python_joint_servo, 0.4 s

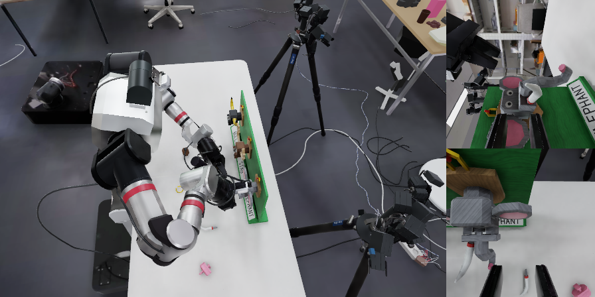R joints -51 -82 61 -139 -31 71 -6, 321 -234 251, 48 0 -88, 0 -100 -1, 33. L joints -28 22 -45 -76 155 32 -40, 312 -84 197, 36 -93 -1, -2 0 -100, 22. Camera 231 -695 1285, 7 57 -82, 99 -13 0
right.servo_j([-0.890, -1.431, 1.062, -2.435, -0.540, 1.235, -0.098])
right.gripper.move(0.033)
left.servo_j([-0.495, 0.382, -0.793, -1.323, 2.711, 0.552, -0.704])
left.gripper.move(0.022)

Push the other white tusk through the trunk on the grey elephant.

right.servo_j([-0.845, -1.410, 1.070, -2.407, -0.458, 1.215, -0.073])
right.gripper.move(0.034)
left.servo_j([-0.494, 0.384, -0.794, -1.324, 2.711, 0.552, -0.704])
